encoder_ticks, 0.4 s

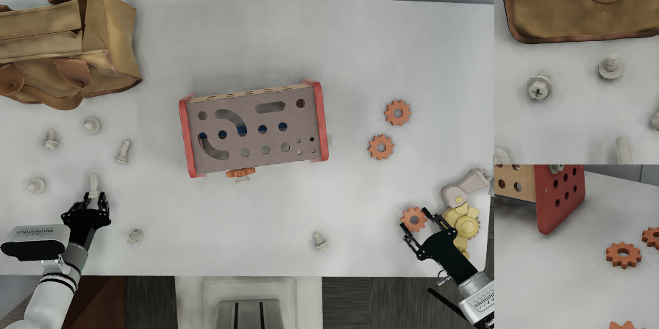R joints -18 86 -101 -63 -54 -52 69, 263 -342 43, 62 47 -63, 60 -80 -1, 49. L joints -17 -70 156 105 -4 -44 -91, 311 317 41, 50 1 -87, 3 -100 0, 25. Camera 489 4 858, -13 0 -99, 0 -100 0
1844,3030,904,1327,1430,1462,2829,49,1858,1247,3823,3245,2004,1543,1011,25

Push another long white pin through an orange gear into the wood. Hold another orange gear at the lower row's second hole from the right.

1843,3030,903,1327,1429,1463,2829,40,1864,1246,3811,3247,1995,1539,1028,13
